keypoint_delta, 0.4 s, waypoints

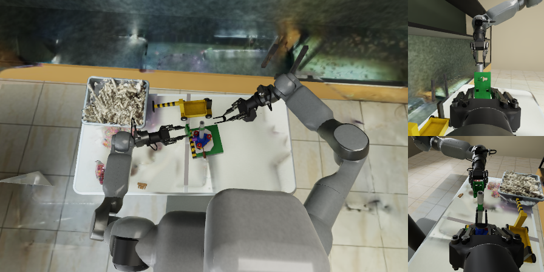R 117 1081 448, -74 64 -21, -28 -1 96, 31. L -69 1116 392, 95 15 26, 26 1 -97, 40. Camera 1388, 1 95 31, 100 -1 0

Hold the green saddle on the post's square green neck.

R500500500490499529507500470 L534510516493468538514469461
